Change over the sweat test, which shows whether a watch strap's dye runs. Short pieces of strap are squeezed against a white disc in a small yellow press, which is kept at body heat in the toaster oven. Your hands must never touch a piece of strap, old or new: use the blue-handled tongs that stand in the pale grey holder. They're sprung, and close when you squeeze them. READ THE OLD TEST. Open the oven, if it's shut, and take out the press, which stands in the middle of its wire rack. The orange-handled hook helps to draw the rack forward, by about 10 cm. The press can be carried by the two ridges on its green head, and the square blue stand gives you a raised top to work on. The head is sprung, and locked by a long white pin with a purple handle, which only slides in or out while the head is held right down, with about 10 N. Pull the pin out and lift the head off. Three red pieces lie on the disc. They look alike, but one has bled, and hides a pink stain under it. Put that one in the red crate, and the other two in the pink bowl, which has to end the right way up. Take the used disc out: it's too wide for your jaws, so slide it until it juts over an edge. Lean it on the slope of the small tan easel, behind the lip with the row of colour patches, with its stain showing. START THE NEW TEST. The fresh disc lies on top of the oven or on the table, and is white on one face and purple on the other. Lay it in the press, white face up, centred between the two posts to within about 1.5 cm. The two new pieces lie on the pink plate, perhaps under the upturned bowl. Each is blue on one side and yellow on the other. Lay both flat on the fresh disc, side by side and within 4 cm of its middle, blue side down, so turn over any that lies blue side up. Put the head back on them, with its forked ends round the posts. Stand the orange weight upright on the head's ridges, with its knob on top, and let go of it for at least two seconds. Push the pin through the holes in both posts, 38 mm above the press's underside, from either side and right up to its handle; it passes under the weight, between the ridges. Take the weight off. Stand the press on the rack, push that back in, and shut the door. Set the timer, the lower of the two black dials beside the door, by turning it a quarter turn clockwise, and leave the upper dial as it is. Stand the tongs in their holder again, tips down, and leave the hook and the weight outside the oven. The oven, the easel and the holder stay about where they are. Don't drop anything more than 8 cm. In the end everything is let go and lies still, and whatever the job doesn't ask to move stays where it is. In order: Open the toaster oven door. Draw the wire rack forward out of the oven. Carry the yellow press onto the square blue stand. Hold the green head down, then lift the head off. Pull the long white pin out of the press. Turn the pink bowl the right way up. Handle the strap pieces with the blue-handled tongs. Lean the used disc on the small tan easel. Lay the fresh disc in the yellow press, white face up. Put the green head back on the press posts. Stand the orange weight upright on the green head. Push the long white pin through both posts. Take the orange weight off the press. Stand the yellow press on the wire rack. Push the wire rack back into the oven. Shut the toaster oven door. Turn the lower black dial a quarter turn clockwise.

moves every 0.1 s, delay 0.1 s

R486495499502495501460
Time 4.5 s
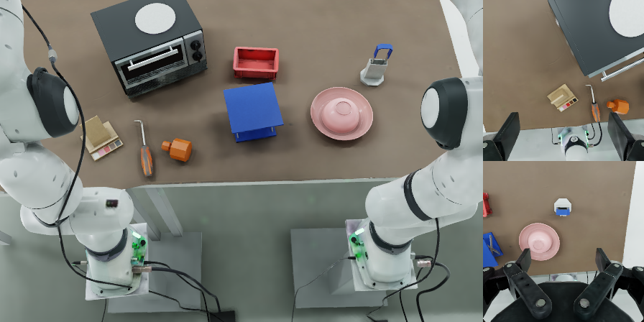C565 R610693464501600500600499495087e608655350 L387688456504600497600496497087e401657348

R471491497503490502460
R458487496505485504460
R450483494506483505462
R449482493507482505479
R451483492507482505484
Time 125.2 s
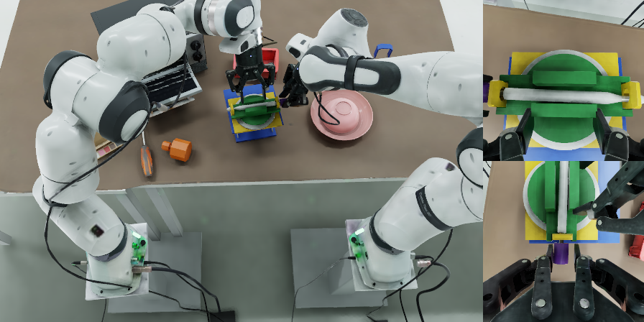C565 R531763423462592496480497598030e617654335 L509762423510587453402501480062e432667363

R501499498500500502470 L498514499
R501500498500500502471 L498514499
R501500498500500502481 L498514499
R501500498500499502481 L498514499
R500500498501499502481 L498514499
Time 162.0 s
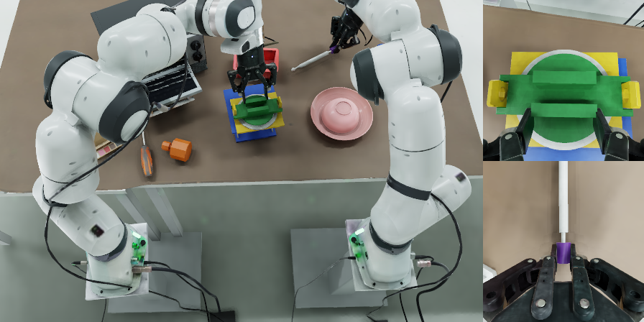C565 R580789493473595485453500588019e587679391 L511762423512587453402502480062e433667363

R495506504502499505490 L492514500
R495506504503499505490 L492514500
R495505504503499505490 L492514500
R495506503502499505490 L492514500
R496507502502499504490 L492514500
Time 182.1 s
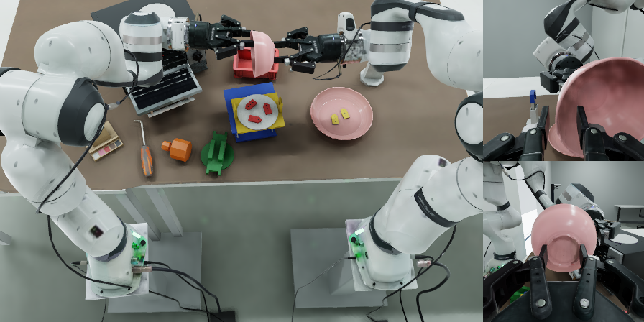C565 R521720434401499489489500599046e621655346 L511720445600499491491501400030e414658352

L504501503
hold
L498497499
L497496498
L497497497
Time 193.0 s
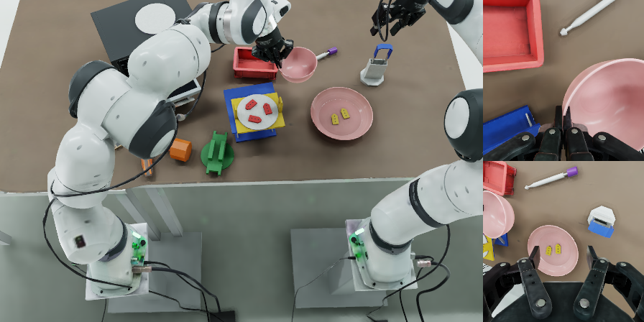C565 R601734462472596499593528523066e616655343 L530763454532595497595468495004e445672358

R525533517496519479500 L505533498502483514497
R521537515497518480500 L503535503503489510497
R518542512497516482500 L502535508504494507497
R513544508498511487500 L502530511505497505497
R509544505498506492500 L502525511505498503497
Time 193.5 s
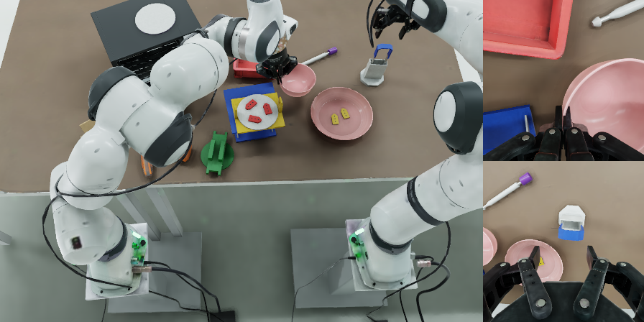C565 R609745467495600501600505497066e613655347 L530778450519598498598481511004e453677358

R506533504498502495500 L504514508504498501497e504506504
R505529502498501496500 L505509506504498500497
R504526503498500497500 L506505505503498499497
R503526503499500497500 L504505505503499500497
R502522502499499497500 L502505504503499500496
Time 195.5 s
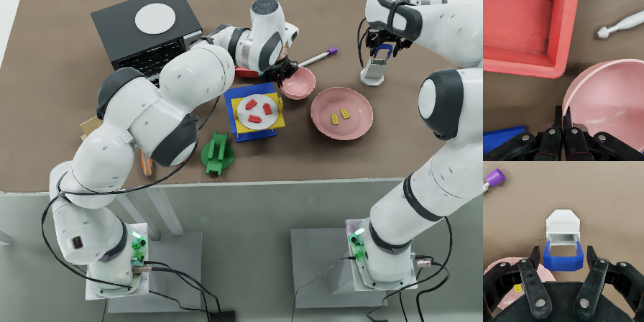C565 R611764467501600499600499495066e609656355 L532784453519598502597481512004e455679359

R499496502 L497503500
R500496501 L497503500
R500497501 L497503500
L497503500
L497503500
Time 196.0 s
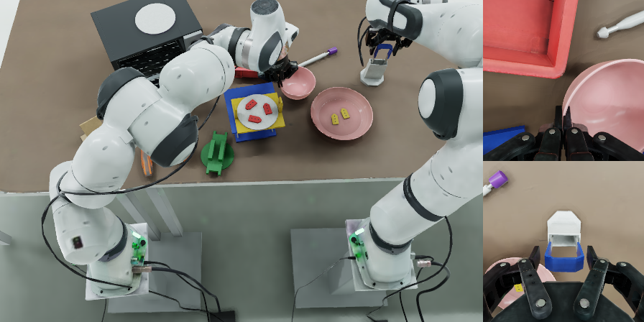C565 R610763468500600500600500496066e609656355 L532784453519598502597481512004e455679359

L497503500
R500500498 L497503500
R500500498 L497503500
R500500498500500500478 L497503500500500502522
R500500498500500500478 L497503500500500502522
R500500498500500500479 L497503500500500501522
R500500498 L501498500500500500510
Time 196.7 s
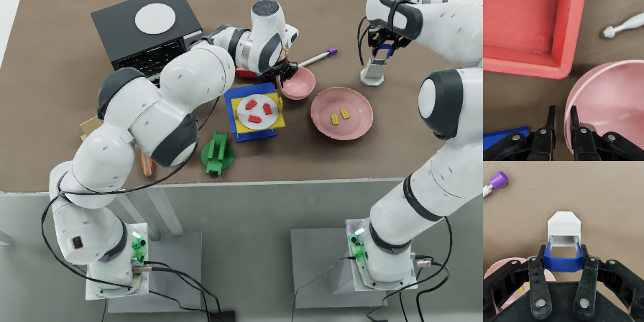C565 R610763468500600500600500496044e609656355 L530786452517599502598483512026e455679359

L503493501
L503491501
L503491501
L503492501
L501494500
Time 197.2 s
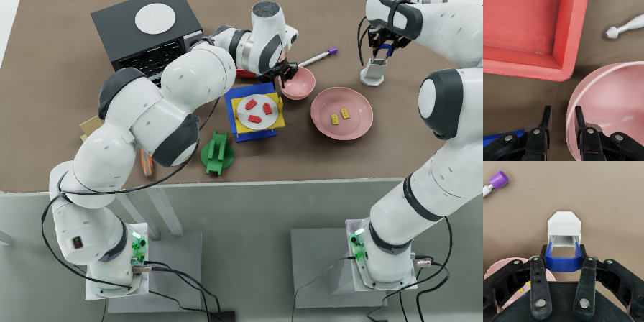C565 R610763468500600500600500496044e609656355 L531785453517598502598483512026e455680359

L500496499
L499498499
L498500499
L498501498
L498501498
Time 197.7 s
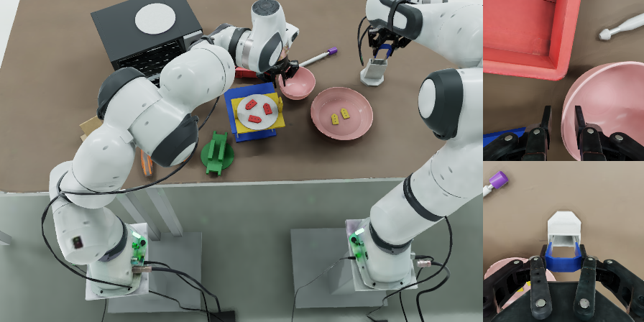C565 R610763468500600500600500496044e609656355 L531784453518598503598482512026e455679359

L499501498
hold
hold
R500486498 L498487499
R500473498 L495473499
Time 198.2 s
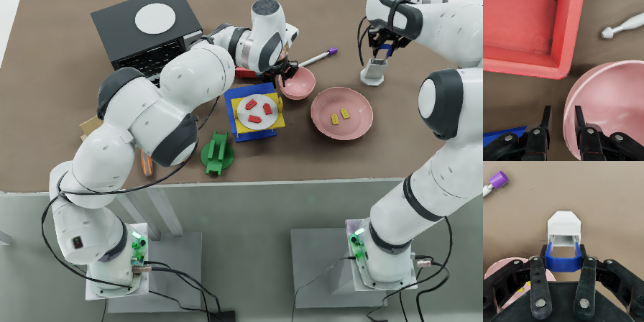C565 R610763468500600500600500496044e609656354 L531784453518598502598482512026e454678359

R500459500 L491459498
R501450502 L489450496
R502446504 L481443491500500498500
R503447506501500497500 L474439487
R503448507500501496500 L462443481500501497500
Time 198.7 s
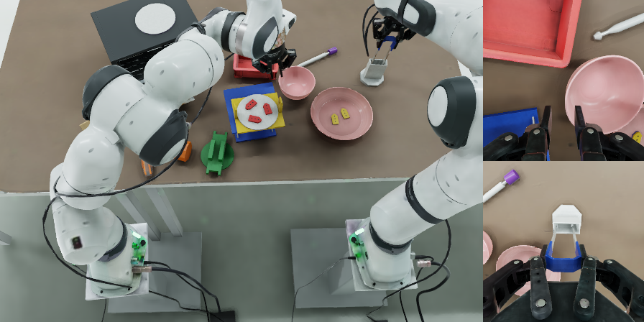C565 R610748466496600500600504496044e612655349 L527766453518598502598482512026e446672356

R503450507500501495500 L453447475500501496500
R504464508500502495500 L451459472500501496500
R504478508501502495500 L452469470499501496500
R505490507501502495500 L456476470499501496500
R498486503500501495500 L458482471499501496500
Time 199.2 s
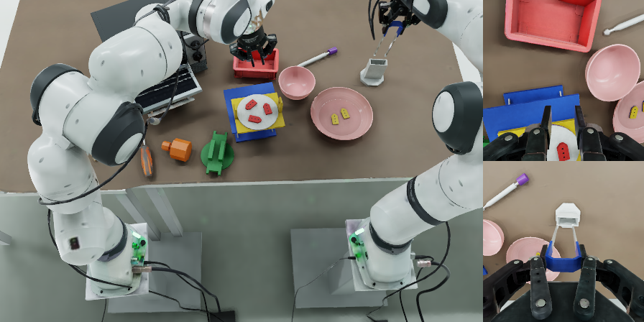C565 R610736466496600500600504497044e613655347 L509749447521598503597479512026e428661349

R491477499500500496500 L459484472500501496500
R484468497500500496500 L460484473501501495500
R477464493501499496500 L460485474501501495500
R471465490501499496500 L461486475501501494500
R466468487501498496500 L461487476501501494500
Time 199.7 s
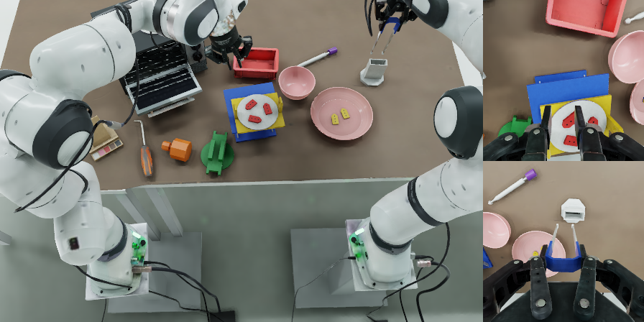C565 R603729463496600499600504500044e613654344 L493743439522597501597478512026e409656344

R474476491501499496500 L471490481502501495500
R473481491502499496500 L471491482502501495500
R471483490502499496500 L469492482502500495500e456502478
R466484487501498496500 L465491481502500495500e454504474
R472488489501499496500 L471492484503500496500
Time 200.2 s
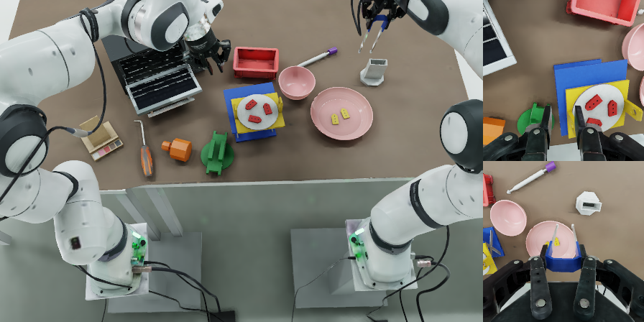C565 R592722457496600499600504504044e614654340 L482741434526597501596475512026e394656339

R471490488501499496500 L469492483503501496500
R469491487502499496500 L467492481503502496500
R464492484502498496500 L462493480502502496500
R471494487502499496500 L469493482502502496500
R469495485502499496500 L468493481502502496500
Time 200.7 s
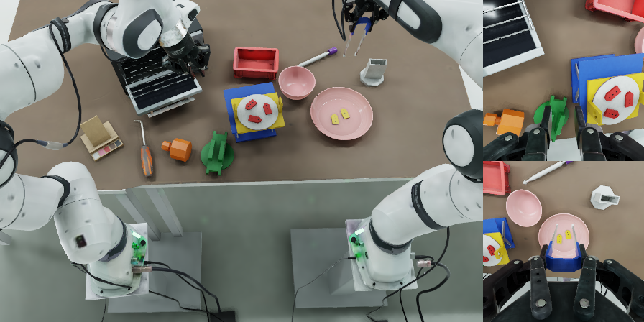C565 R577718450497600498600503509044e614654337 L468739428528596501595472513026e380658330

R468496484502498497500 L466494480503503496500
R463496482502498497500 L461496479503503496500
R471497486501499497500 L469496483503503496500
R469498485501499498500 L467496482503503496500e471517465
R466499485501499498500 L466497481503503496500e472519463
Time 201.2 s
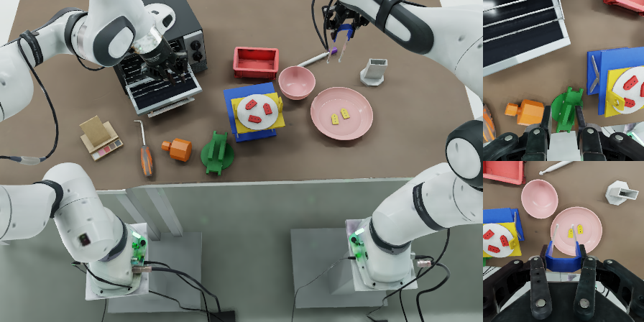C565 R566717444499600499599502513044e614654335 L456739423531595501594470513026e370662322

R460500483501498498500 L461499481504503496500
R466501486 L469498484504502497500
R465502485501499499500 L481497488504502497500
R463503484501499500500 L493496492504502498500
R458503482501499501500 L499497495503503499500
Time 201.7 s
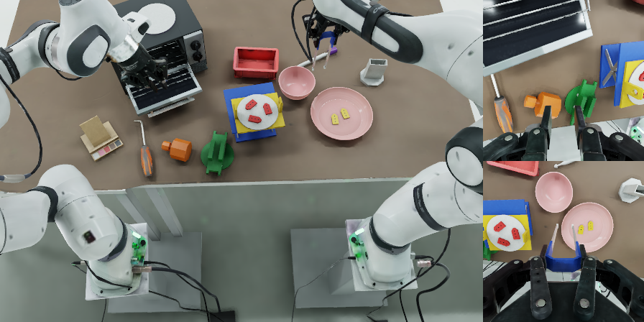C565 R554717437501600499598499518044e613654334 L445739418533594502593467513026e364667313

R464503485 L501497498503503499500
R461504485501499502500 L501497499503502499500
R459507485501499502500 L501497500503502499500
R453509484501499502500 L500497500503502499500
R459508488 L500498500
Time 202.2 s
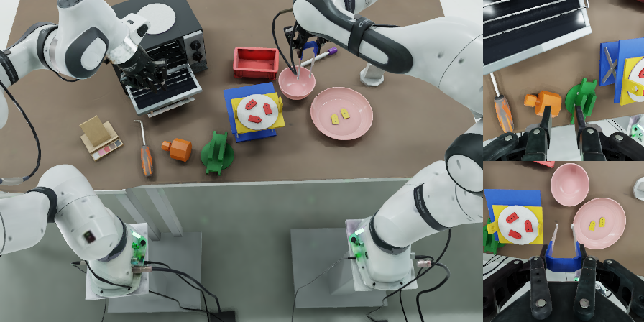C565 R543718430502600499597498522044e611654333 L445739417533594502594467511026e363668312

R458512489501499502500
R456516490500499503500
R452520489500499503500
R458519493
R463523496500500502500
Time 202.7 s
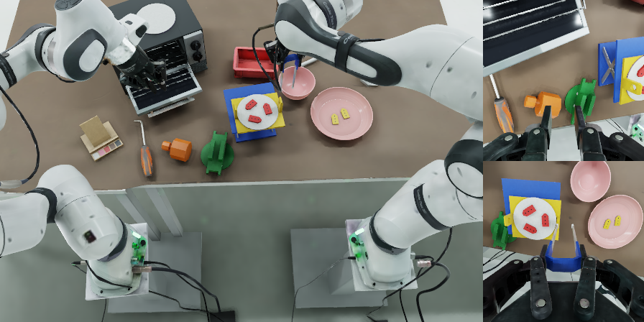C565 R529722421502600500596498527044e610654333 L445739417534594504593465510026e362669311

R469525499
R472526500500501502500
R474524500
R478521501
R482519502
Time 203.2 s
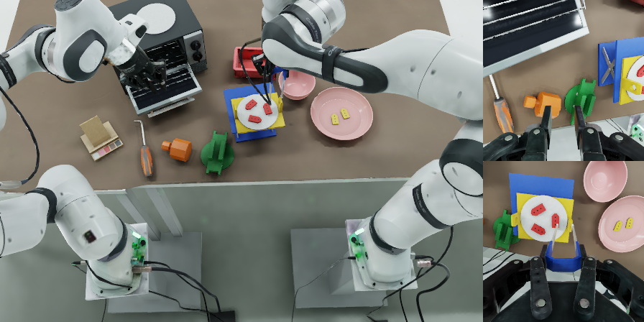C565 R524729419502600500596498529044e608654335 L445739417535594504593465510026e362669310

R485517503500502502500
R487519503
R488521503
R488522503
R488523503
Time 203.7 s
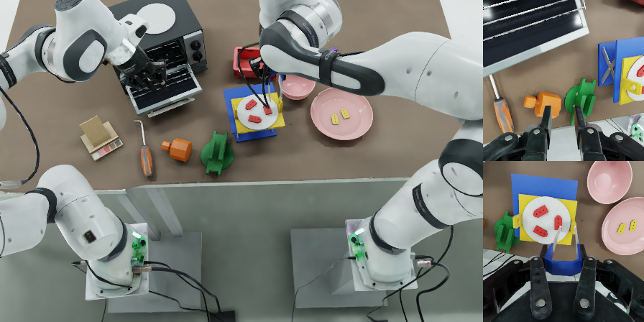C565 R523731419501600501596498529044e607654335 L445739417535594504593465510026e362669310

R489521503
R489518503
R489515503
R488513504
R489512503
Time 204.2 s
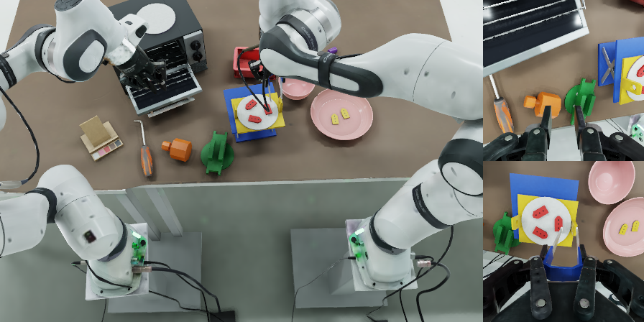C565 R522734419501600501596499529044e607654335 L445739417535594504593465510026e362669310

R492509502
R495507502
R496505501
R497503501
R497502501
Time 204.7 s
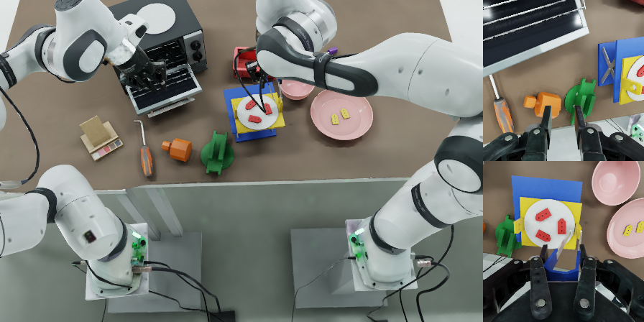C565 R521736420501600501596499528044e606654336 L445739417535594504593465510026e362669311

R497502501
R497502501
R498502501
R498502501
R498502501
R498502501
R498502501
R498502501
R498502501
R498502501
R498502501
R498502500
R498502500
R498502500
R498502500
R498506500
R498510500
R498514500
R499518500
R500516499
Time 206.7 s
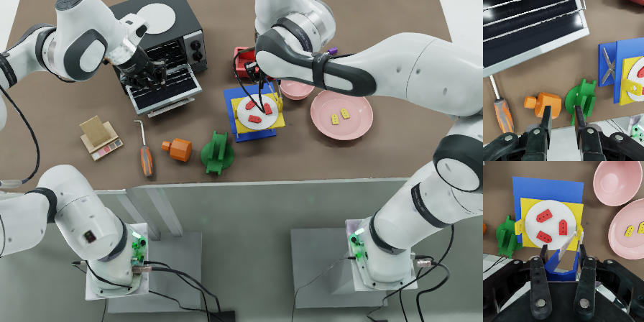C565 R520737420500600501596500527044e605654337 L445739417534594504593466510026e362669311

R501513499
R502511499
R502510499
R502510499499500500460
R502510499499500500460
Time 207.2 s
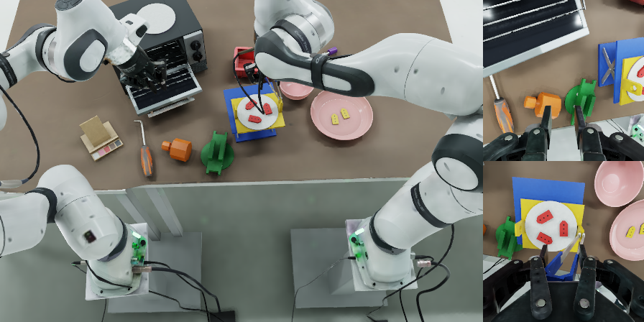C565 R519738420500600501596500527044e605654337 L445739417534594504593466510026e362669311

R502510499499500500460
R501511498
R501511498
R501511498
R501511498
R501511498
R501511498
R501500498
R501489498
R501478498
R500469497499499500460
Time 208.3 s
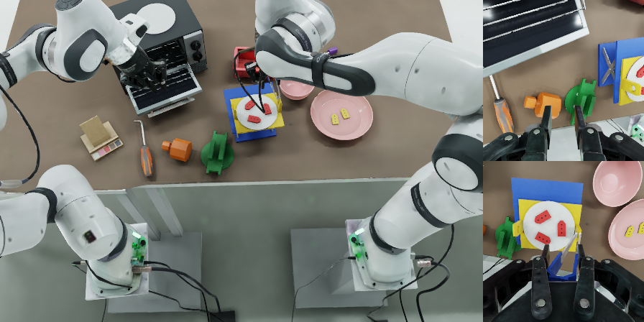C565 R520737421500600500596500527037e605654337 L445739417534594504593466510026e362669311

R500460498500499500466
R500451499500499500466
R500457499500499500466
R501467498
R502477497
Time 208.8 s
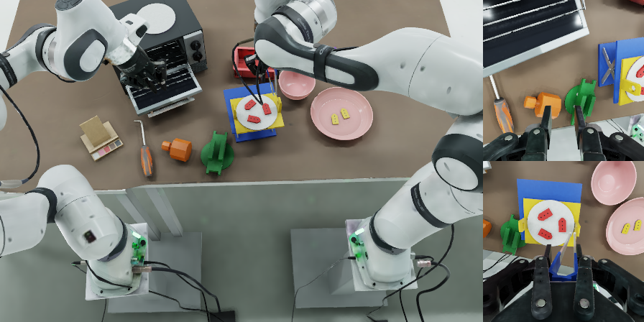C565 R519730421500600500596500527034e605654337 L445739417534594504593466510026e362669311

R502483497
R502484497
R502484497
R502485498
R502489499
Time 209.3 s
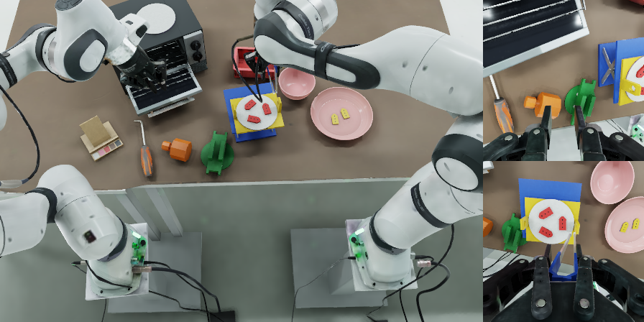C565 R519726420501600500596499527034e605654337 L445739417534594504593466510026e362669311

R502493499
R502497499
R502500499
R502501499
R502502499
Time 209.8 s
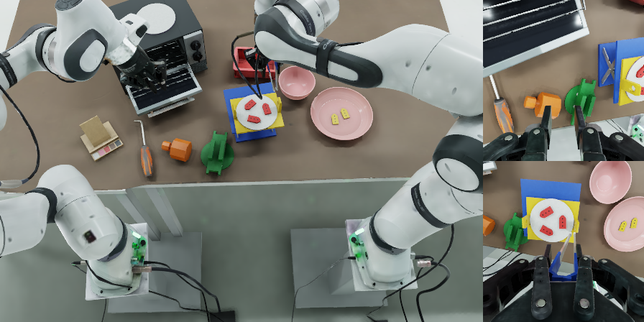C565 R519724420500600500596500527034e605654337 L445739417534594504593466510026e362669311

R502502499
R502502499
R502502499
R502502499
R502502499
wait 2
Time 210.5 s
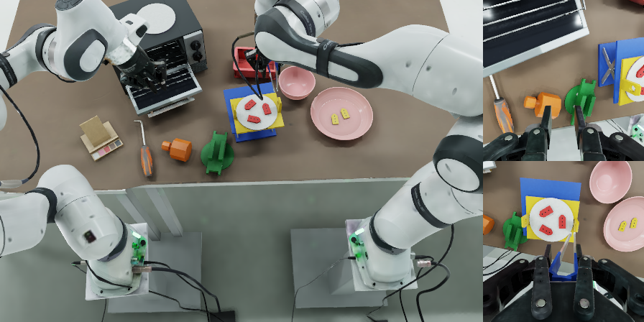C565 R520725420501600499596499528034e605654336 L445739417534594504593466510026e362669311

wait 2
R499500502
R499500502
R498500502
R497505516500498501490
R495510529500495501490
R494516542500493501490
